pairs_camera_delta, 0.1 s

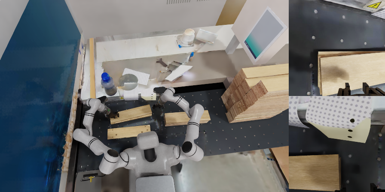R 109 103 1300, -19 39 90, 96 -12 25, 51. L -242 178 1268, 31 41 86, 93 -32 -18, 32. Camera 1288, -2 -49 -87

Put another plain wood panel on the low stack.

R: position x=-29 y=+2 z=+11 rotation rx=-0.1 ry=-0.4 rz=-0.5 grip=-2 | L: position x=-26 y=+3 z=+9 rotation rx=-0.1 ry=-0.7 rz=-1.2 grip=-1
